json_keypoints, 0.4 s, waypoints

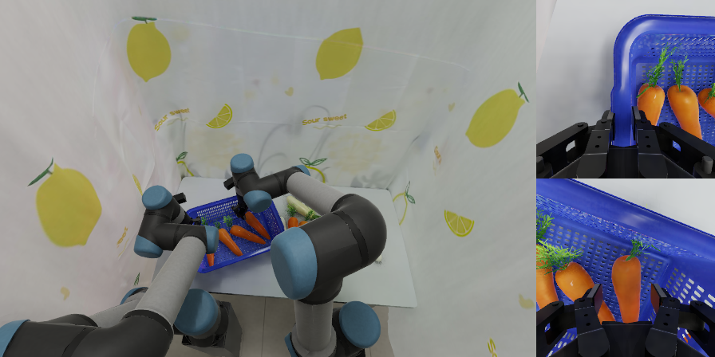R 393 121 81, -9 -7 -99, 69 -72 -1, 53. L 278 331 100, 5 -12 -99, 40 -91 14, 17. Camera -132 32 1089, 57 2 -82, 7 -100 2
{"right": {"points": [404.1, 128.8, 200.5, 368.0, 147.1, 81.8, 418.3, 94.6, 80.7]}, "left": {"points": [271.8, 346.1, 219.3, 285.4, 314.6, 102.9, 270.9, 347.9, 97.9]}}

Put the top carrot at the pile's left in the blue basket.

{"right": {"points": [404.1, 128.9, 224.8, 367.7, 147.2, 106.1, 418.3, 94.3, 105.0]}, "left": {"points": [271.3, 346.6, 224.8, 291.0, 300.9, 110.4, 264.1, 362.5, 101.3]}}
